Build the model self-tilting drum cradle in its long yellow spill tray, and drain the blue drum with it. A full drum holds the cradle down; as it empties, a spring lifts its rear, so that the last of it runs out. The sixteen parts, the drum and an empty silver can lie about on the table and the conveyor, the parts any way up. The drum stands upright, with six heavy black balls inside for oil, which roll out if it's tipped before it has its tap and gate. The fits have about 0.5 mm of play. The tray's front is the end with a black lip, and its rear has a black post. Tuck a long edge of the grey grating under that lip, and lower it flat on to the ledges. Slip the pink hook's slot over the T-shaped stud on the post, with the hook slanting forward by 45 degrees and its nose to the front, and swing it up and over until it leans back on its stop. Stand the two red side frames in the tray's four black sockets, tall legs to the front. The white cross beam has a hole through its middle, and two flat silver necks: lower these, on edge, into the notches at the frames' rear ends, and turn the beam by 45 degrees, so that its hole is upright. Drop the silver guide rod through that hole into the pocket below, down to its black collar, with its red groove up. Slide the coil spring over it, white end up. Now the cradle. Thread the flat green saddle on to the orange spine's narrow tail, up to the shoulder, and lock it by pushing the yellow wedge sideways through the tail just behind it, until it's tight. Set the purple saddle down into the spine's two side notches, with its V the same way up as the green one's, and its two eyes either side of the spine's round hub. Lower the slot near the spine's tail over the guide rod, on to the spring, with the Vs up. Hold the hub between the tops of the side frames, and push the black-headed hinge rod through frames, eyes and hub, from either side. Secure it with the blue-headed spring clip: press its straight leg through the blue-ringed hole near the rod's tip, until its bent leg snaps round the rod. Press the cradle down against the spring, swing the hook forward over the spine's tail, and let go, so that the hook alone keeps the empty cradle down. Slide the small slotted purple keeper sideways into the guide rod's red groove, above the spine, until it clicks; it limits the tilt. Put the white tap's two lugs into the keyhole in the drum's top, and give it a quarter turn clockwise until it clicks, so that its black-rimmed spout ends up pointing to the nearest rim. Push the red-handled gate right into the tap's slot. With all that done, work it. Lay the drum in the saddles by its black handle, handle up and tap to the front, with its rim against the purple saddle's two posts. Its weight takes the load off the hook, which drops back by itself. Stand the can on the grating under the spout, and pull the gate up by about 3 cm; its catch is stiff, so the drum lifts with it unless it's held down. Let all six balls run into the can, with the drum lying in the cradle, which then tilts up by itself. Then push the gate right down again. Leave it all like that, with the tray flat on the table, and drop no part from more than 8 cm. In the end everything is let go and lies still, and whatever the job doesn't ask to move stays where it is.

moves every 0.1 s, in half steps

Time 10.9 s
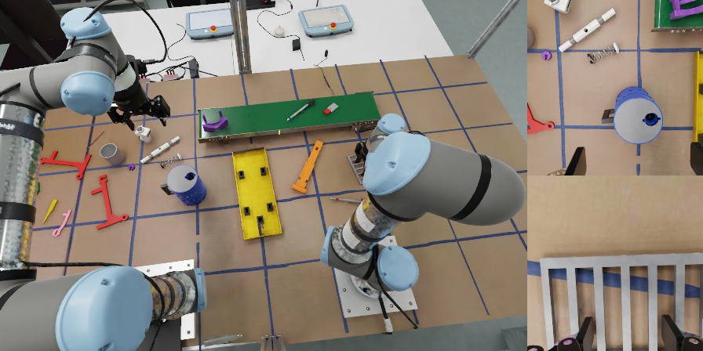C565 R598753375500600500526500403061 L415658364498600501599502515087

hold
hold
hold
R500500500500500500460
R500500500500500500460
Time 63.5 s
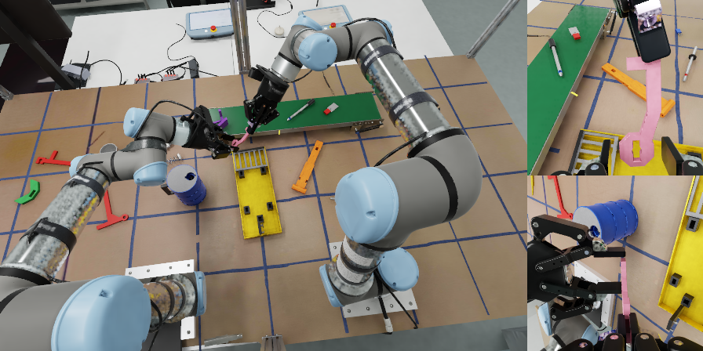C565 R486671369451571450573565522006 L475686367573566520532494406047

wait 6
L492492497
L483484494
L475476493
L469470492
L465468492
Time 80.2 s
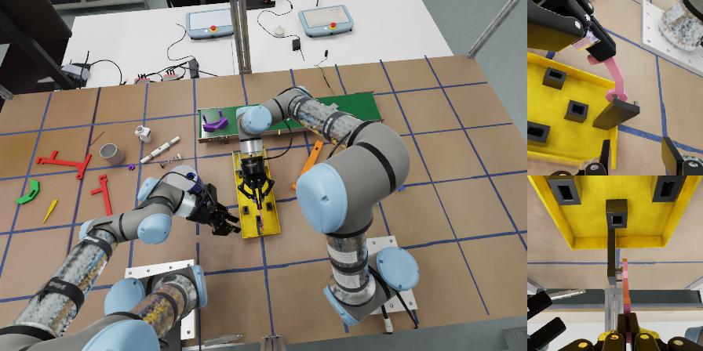C565 R493718322513550414599500515006 L475723307576562483520452414047

R496498498
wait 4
R498500500
R496500500500502502494
R494500499
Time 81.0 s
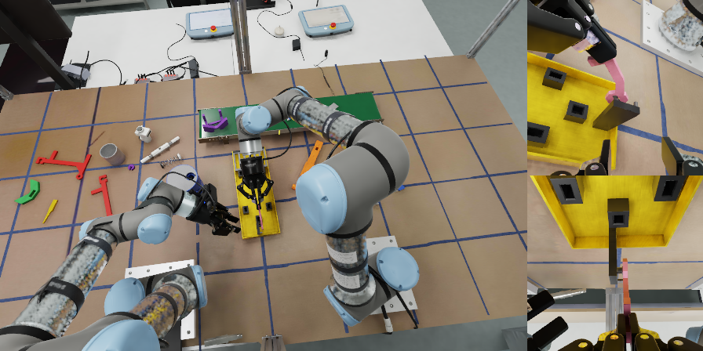C565 R492718321513550414599500515006 L475723307576562483520452414047

R494500499
R492500499500504502494
R492500499
R494500499
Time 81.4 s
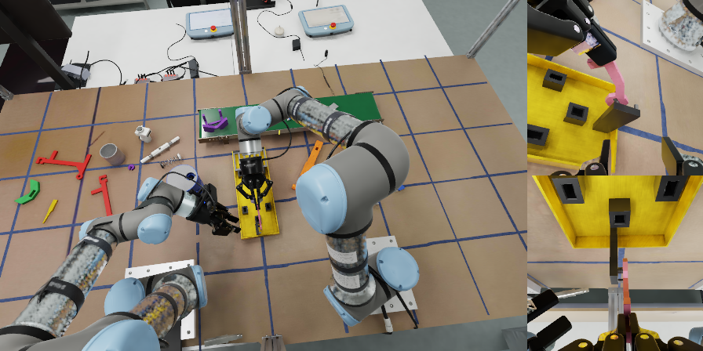C565 R491718321512550414599501514006 L475723307576562483520452414047

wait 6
R500500500
R498500500500502500494
R496500500
R494500499
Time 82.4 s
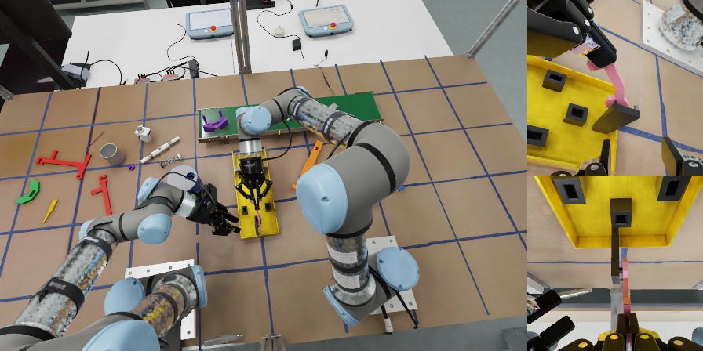C565 R490718321511550414599501513006 L475723307576562483520452414047

R494500499
R494500499
R496500500
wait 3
R498500500500502500494
hold
hold
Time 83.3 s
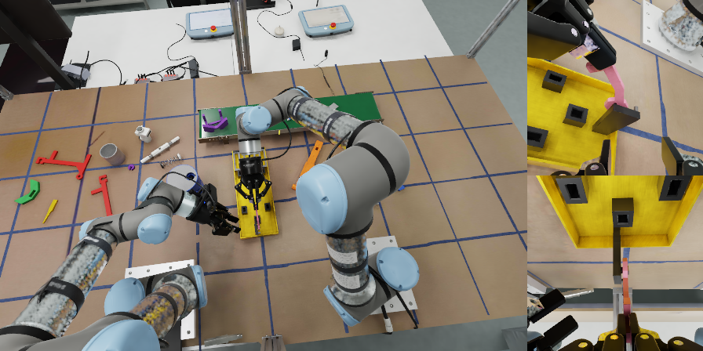C565 R490718321510550414599501512006 L475723307576562483520452414047

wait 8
R502500500
R504500500
R506500501
R508500501
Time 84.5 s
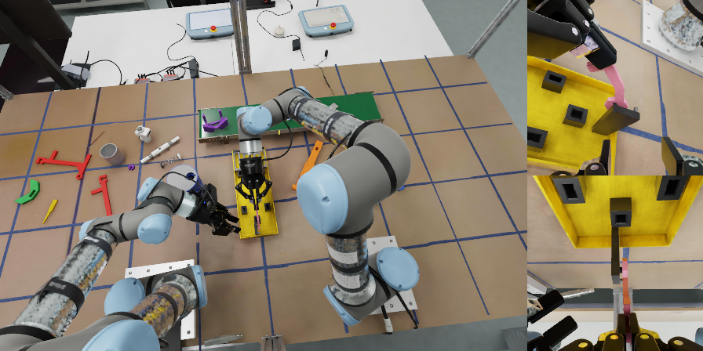C565 R490718321509550414599501511006 L475723307576562483520452414047

R508500503
R508500503
R508500503498502500494
R508500501
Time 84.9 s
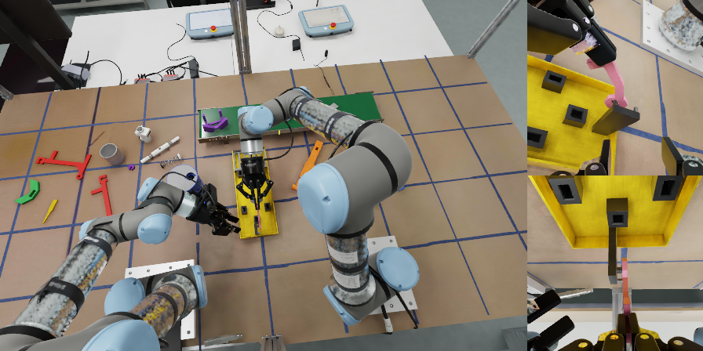C565 R491718321509550414599501511006 L475723307576562483520452414047

R506500501
R504500500
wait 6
R496500500
R496500500
R496500500
hold
hold
hold
hold
hold
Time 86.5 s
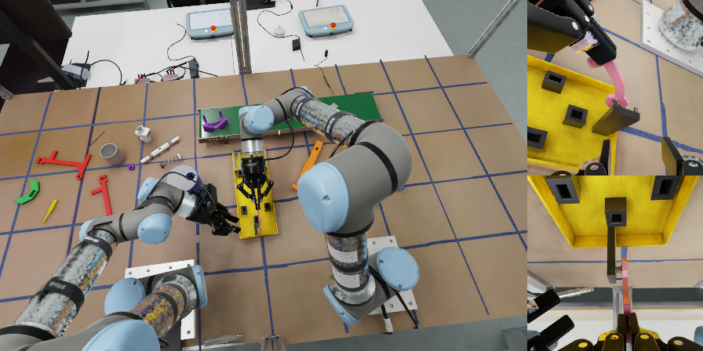C565 R491718321509549413599501511006 L475723307576562483520452414047

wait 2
R498500500
hold
R496500500
R494500499
R492500499
R492500499
R492500499
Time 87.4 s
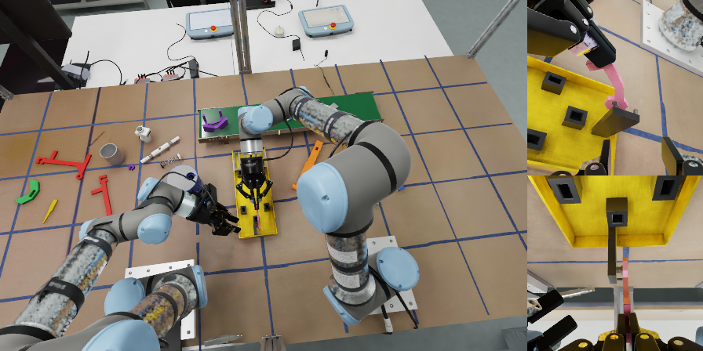C565 R490718321509549413599501511006 L475723307576562483520452414047

R492500499
R492500499
R494500499
hold
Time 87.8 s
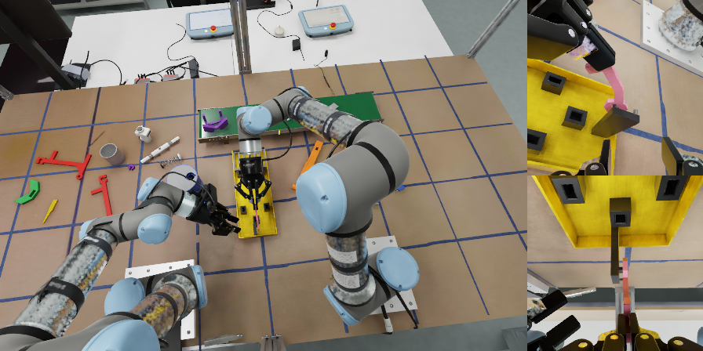C565 R489718321509549413599501511006 L475723307576562483520452414047

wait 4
R500500500
R498500500
R496500500
R494500499500502500494
R494500499
R496500500
hold
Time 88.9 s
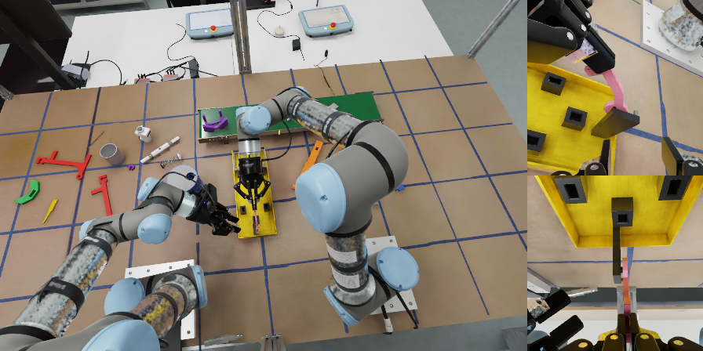C565 R488718321508549413600501510006 L475723307576562483520452414047

hold
hold
hold
R498500500
R496500500
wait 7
R501496492512500501494
R502492486524500503494
R503488478536500504494
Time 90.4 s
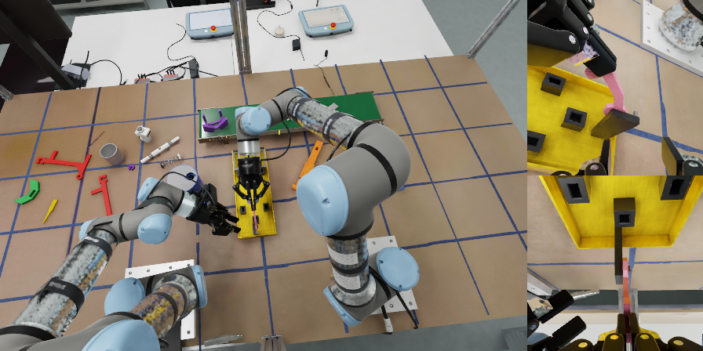C565 R488718320508552415600501510006 L475723307576562483520452414047

R503486472544500505494
R504486468550500506494
R504486468552500506494
R504488466552500506494
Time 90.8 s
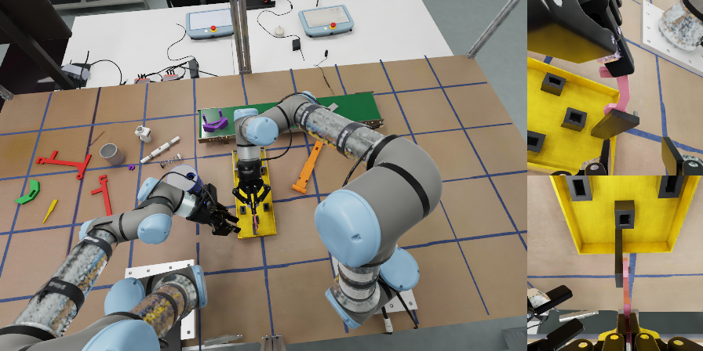C565 R488716317507568427599501510006 L475723307576562483520452414047

R504490466552500506494
R504492466552500506494
R504494464552500506494
R504496464552500506494
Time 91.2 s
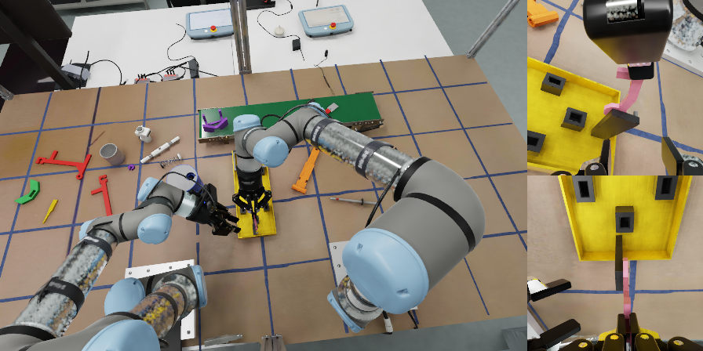C565 R488715313505582443599502511006 L475723307576562483520452414047

R504498464552500506494
R504500464552500506494
R504502464552502506494
R504504464552502506494
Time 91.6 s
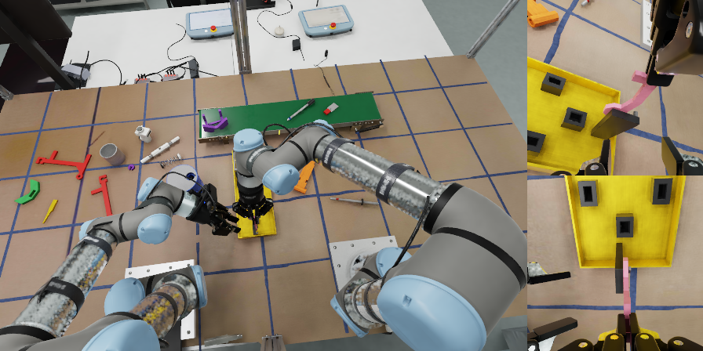C565 R489715309503592462599502511006 L475723307576562483520452414047

R504504466552502506494
R505504474540500505494
R505506476538500505494
R505506476534500504494
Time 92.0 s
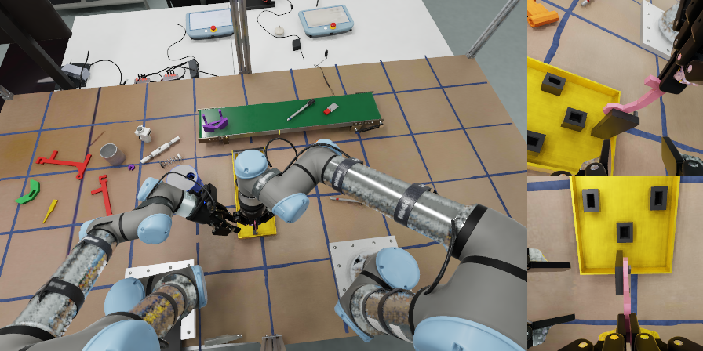C565 R489716305501598480599502511006 L475723307576562483520452414047

R505506478532500504494
R502508480532500504494
R502508480530500504494
R502508482530500504494
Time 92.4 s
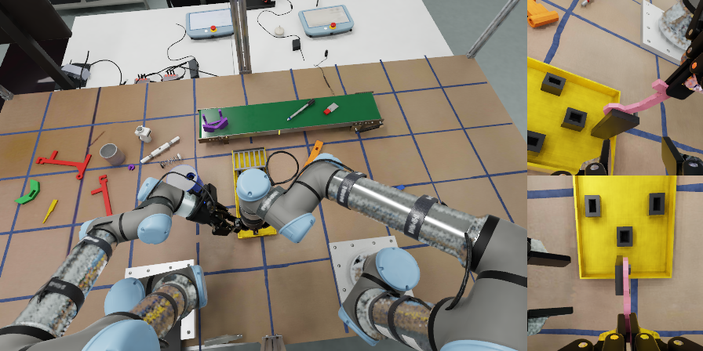C565 R489717303499600491599502511006 L475723307576562483520452414047

R504508484526500503494
R504506484524500503494
R504506486522500503494
R503506488520500502494
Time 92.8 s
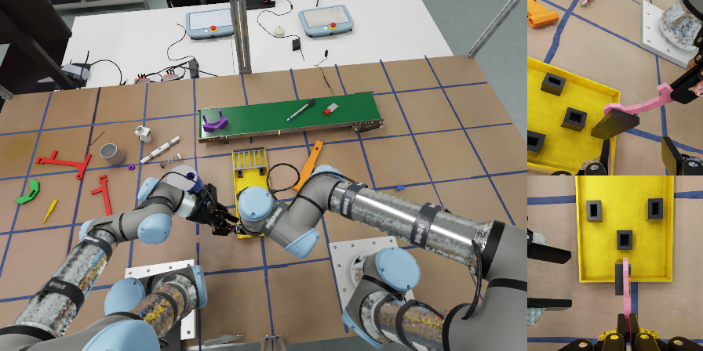C565 R490718301498600503599501512006 L475723307576562483520452414047

R501506488520500502494
R501506490518500502494
R501506490516500502494
R503504492512500501494
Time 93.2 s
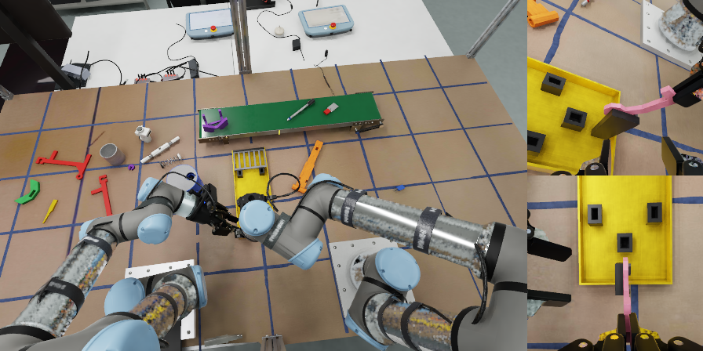C565 R490718300497599510599501512006 L475723307576562483520452414047

R503504494512500501494
R503504494510500501494
R503504494512502501494
R503504494512502501494
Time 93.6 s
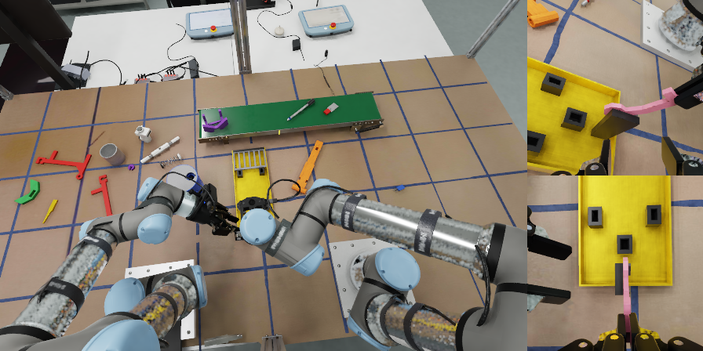C565 R490719299497599515599501512006 L475723307576562483520452414047

R503504494512500501494
R501504494512500501494
R501504494512500501494
R501504494510500501494
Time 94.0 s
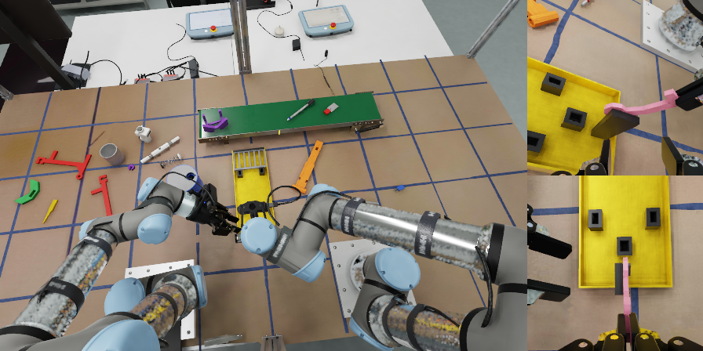C565 R490719298497598520599501512006 L475723307576562483520452414047

R503504494510500501494
R503504494510500501494
R502504496508500501494
hold
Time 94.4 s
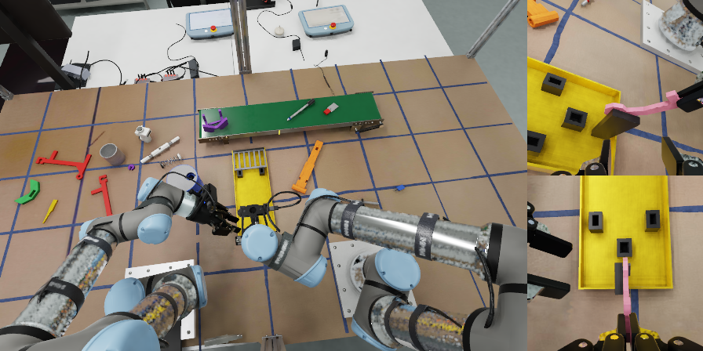C565 R490720297496597523599501512006 L475723307576562483520452414047

hold
hold
hold
hold
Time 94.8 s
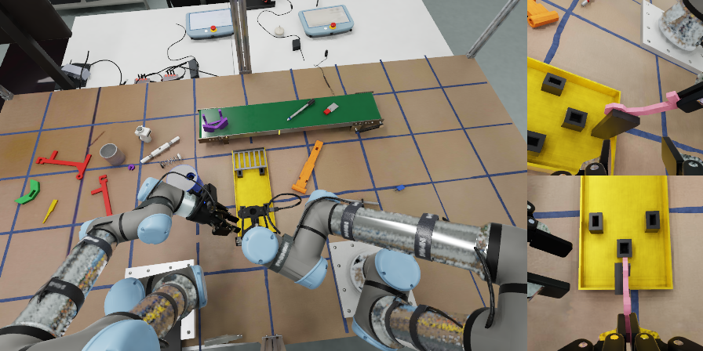C565 R490720297496597525599501512006 L475723307576562483520452414047

hold
hold
hold
R500500500498500500528
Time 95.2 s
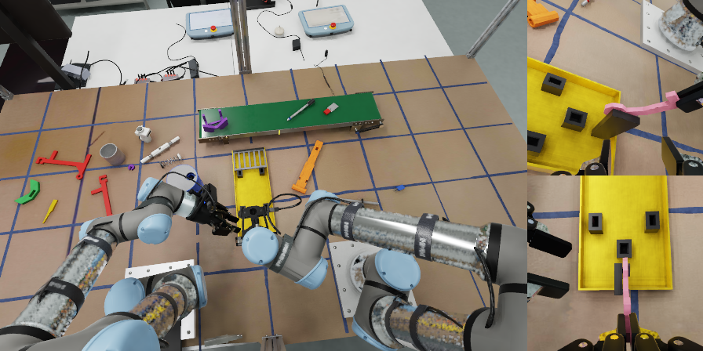C565 R490720297496597525599501512006 L475723307576562483520452414047

R500500500498500500528
R500500500498500500528
R500500500500500500528
R500498500500500500517
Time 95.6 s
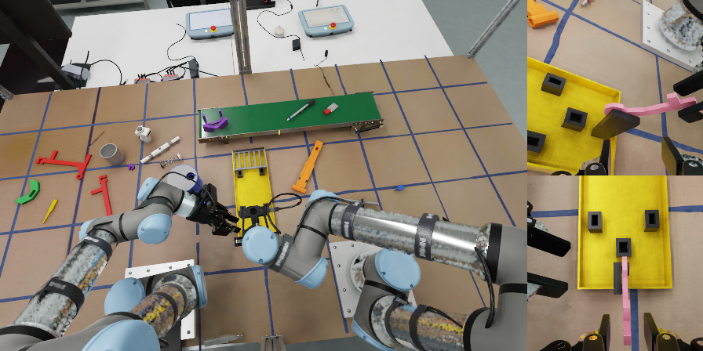C565 R490720297496597524599501512033 L475723307576562483520452414047

hold
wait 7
R500490498
R501478494
R501466492
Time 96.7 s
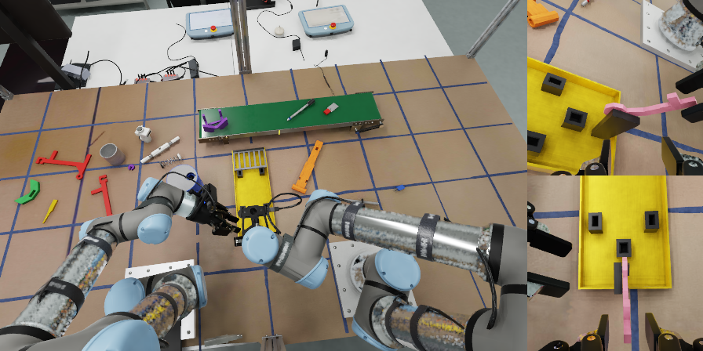C565 R490719297496597524599501512034 L475723307576562483520452414047

R501458490
R501454488
R501454488
R501466490
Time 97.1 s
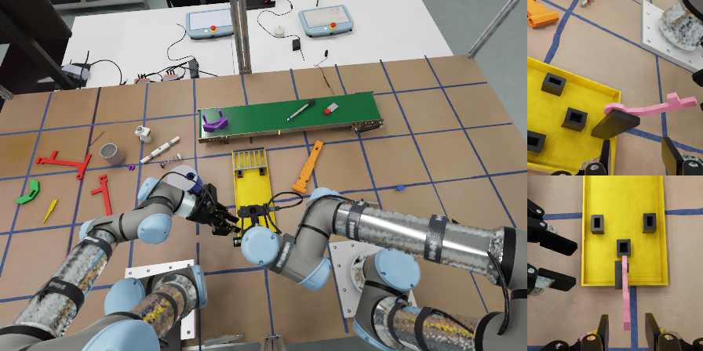C565 R490714296496597524599501512034 L475723307576562483520452414047

R501478494
R500488496
R500494498
hold
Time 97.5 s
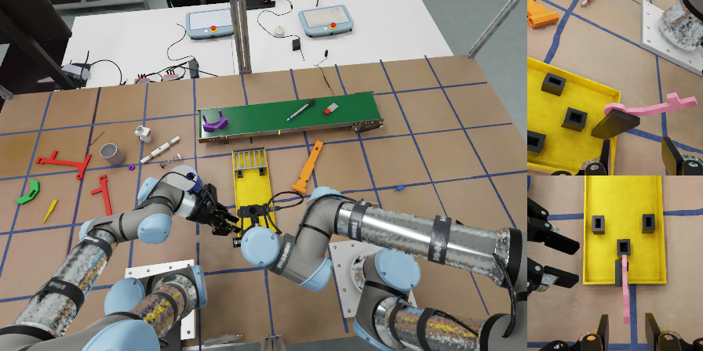C565 R491712295496597524599501512034 L475723307576562483520452414047

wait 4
L498498502498498502500
L489496511496494503500
L477490521489488509500
L459484537482480516500
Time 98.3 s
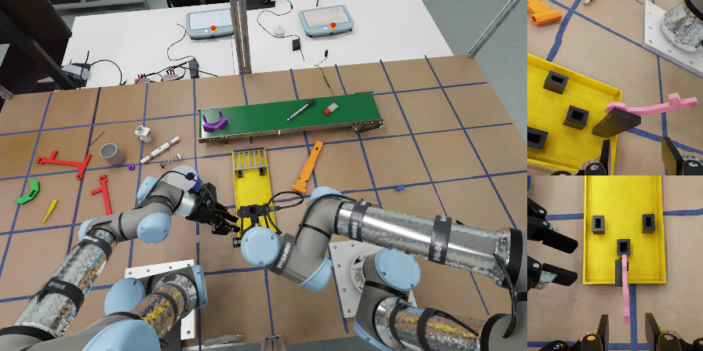C565 R491711295496597524599501512034 L474723308576563484523451416047

L441478551475470523500
L424470563468462528500
L406462571464452534500
L390452577459444537500
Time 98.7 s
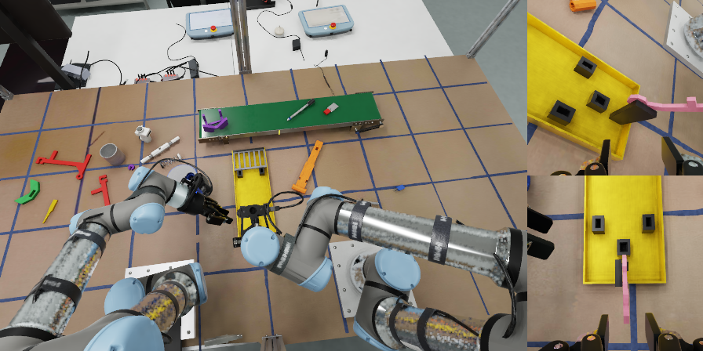C565 R491711295496597524599501512034 L466719315571569486540444427047

L375444577457436541500
L364436576454430543500
L356428571454424545500
L349420566454420545500
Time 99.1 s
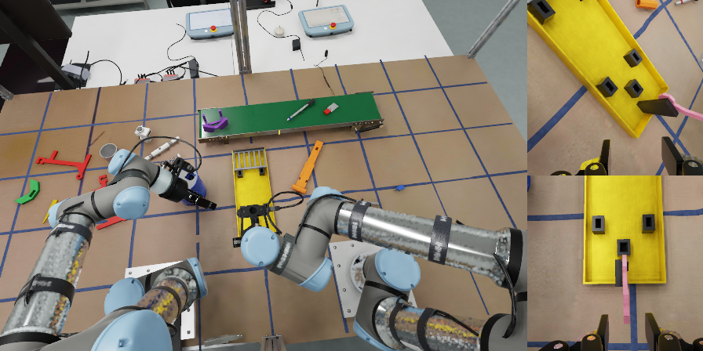C565 R491711295496597524599501512034 L453713323563577490564442449047

L346416557454416545500
L347412547456414545500
L350410538460416543500
L358410527463418540500
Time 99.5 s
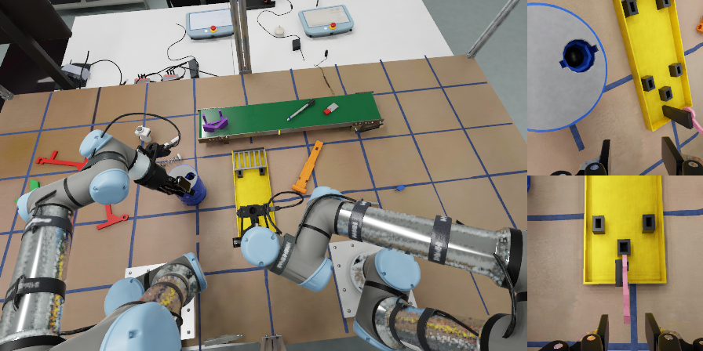C565 R490711295496597524599501512034 L432702330548588494587452491047

L367414518469422536500
L382420511474430533500
L399430505478438528500
L417442502483450522500
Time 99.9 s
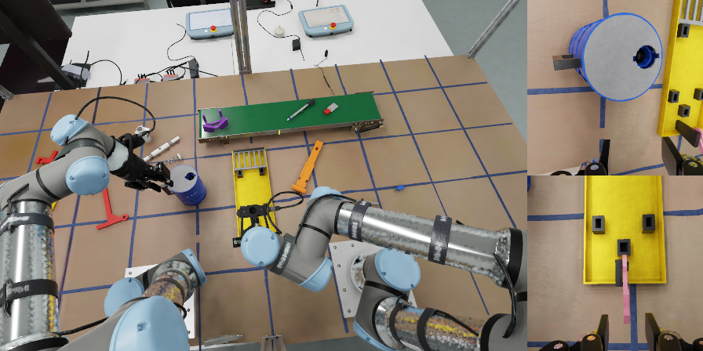C565 R490711295496597524599501512034 L418693332537593496591465523047

L439456501488464517500
L462472499493476511500
L478482499495486507500
L488490499498492504500
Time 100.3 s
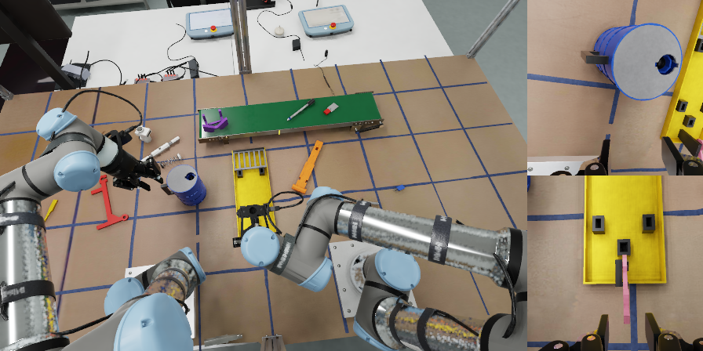C565 R490711295496597524599501512034 L413689332532595497589471534047

L494494499
L496496500
hold
hold
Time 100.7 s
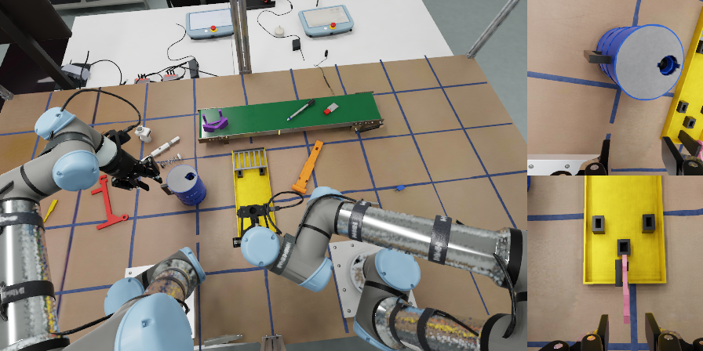C565 R491711295496597524599501512034 L412688332532595497589472536047

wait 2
L498504502
L489514505498494504500
L477528507495484507500
L460546511491472511500
L446564513488460517500
L432580516485448520500
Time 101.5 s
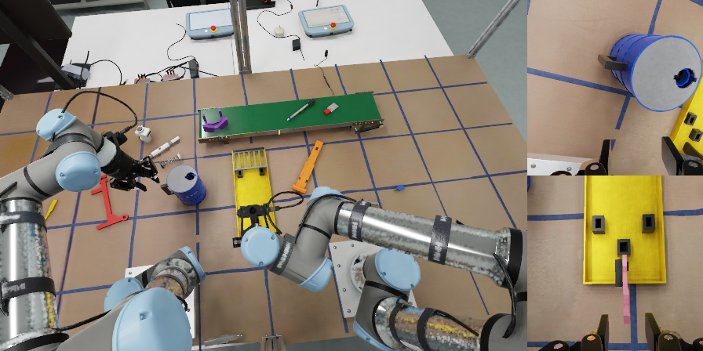C565 R491712295496597524599501512034 L407692333527596497586477546047

L417594516485438526500
L407604515484428530500
L398614511484418534500
L392618507485412536500
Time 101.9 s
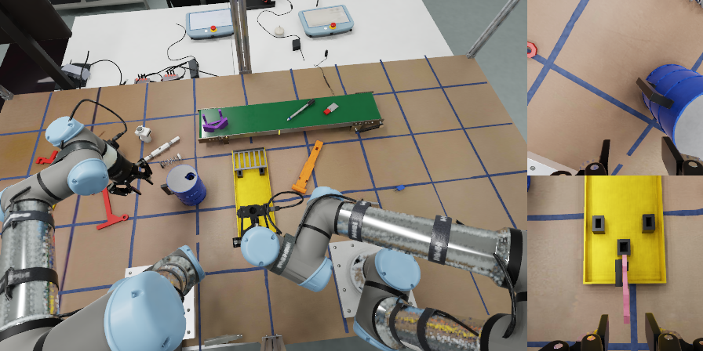C565 R491712295496597524599501512034 L396704336516599497571490570047

L391620501487406537500
L390620494489402539500
L393616487491400539500
L396610479495400540500
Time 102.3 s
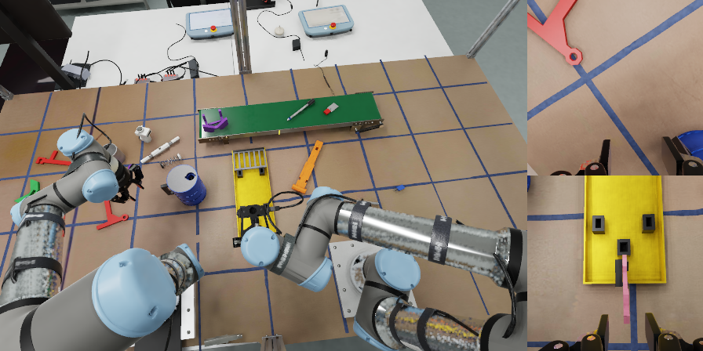C565 R491712295496597524599501512034 L383718336502600496538503592047

L403604474499400538500
L409594469501404538500
L418584464503410537500
L428572463504416533500
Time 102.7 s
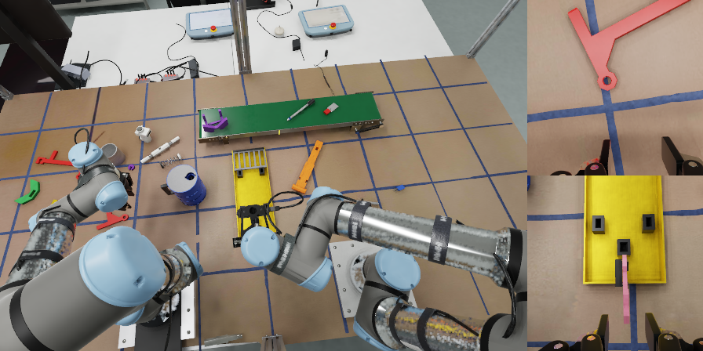C565 R491712295496597524599501512034 L371730332488599493498506600047

L438562462506426531500
L450550466507436527500
L461540471505450521500
L475528477504464515500
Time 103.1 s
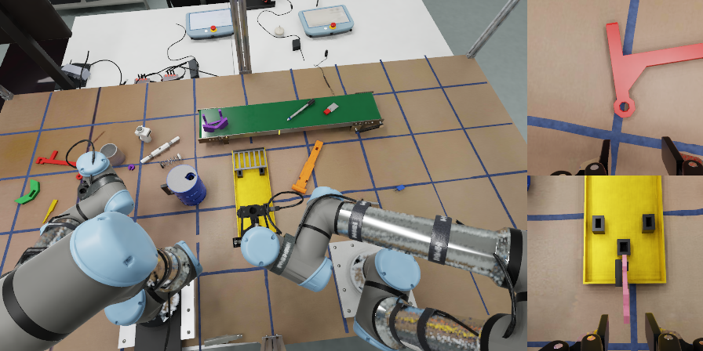C565 R491712295496597524599501512034 L365736329478597491470502595047

L484518484503476508500
L493512489501486504500
L497508494502494502500
L500506496
